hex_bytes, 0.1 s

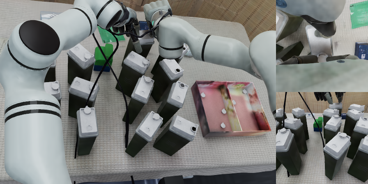R 211 643 637, 0 100 0, -15 0 99, 16, tips -11 99 114, -29 113 142, -31 81 89, -41 86 70, -56 84 59. L 159 632 572, 64 72 -27, 2 34 94, 93, tips -11 71 140, -2 152 148, 13 80 96, 28 85 79, 41 88 64. Camera 853, 21 83 51, 97 -25 0

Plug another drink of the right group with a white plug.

8017F68097FE80080AFFF800800800800800800800800800800800800800800800800800800800800800000800800800800800800800800800800800800800800800
